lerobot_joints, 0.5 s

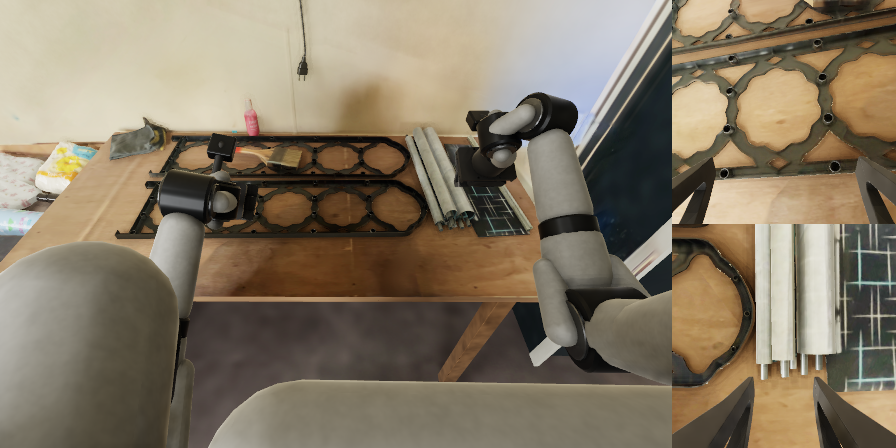R joints -19 8 3 -102 34 89 19, 610 -208 139, 48 4 -88, 6 -100 -1, 38. L joints 5 21 7 -132 8 74 -2, 562 288 130, 74 13 -67, -2 -98 -21, 89. Torso joints 594. Base. Camera 64 58 579, 69 1 -72, 2 -100 0
{"right_j1.pos": -18.8, "right_j2.pos": 8.3, "right_j3.pos": 3.3, "right_j4.pos": -102.4, "right_j5.pos": 34.0, "right_j6.pos": 89.4, "right_j7.pos": 19.0, "right_grip.pos": 42, "left_j1.pos": 5.3, "left_j2.pos": 21.3, "left_j3.pos": 6.6, "left_j4.pos": -132.0, "left_j5.pos": 8.0, "left_j6.pos": 73.8, "left_j7.pos": -1.5, "left_grip.pos": 99, "t1.pos": 593.8, "forward.pos": 0.0, "left.pos": 0.0, "turn_left.pos": 0.0}

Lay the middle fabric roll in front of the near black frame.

{"right_j1.pos": -18.8, "right_j2.pos": 8.3, "right_j3.pos": 3.3, "right_j4.pos": -102.5, "right_j5.pos": 34.1, "right_j6.pos": 89.4, "right_j7.pos": 19.0, "right_grip.pos": 42, "left_j1.pos": 5.3, "left_j2.pos": 21.3, "left_j3.pos": 6.6, "left_j4.pos": -132.0, "left_j5.pos": 8.1, "left_j6.pos": 73.8, "left_j7.pos": -1.5, "left_grip.pos": 99, "t1.pos": 593.8, "forward.pos": 25.6, "left.pos": 0.4, "turn_left.pos": 0.0}
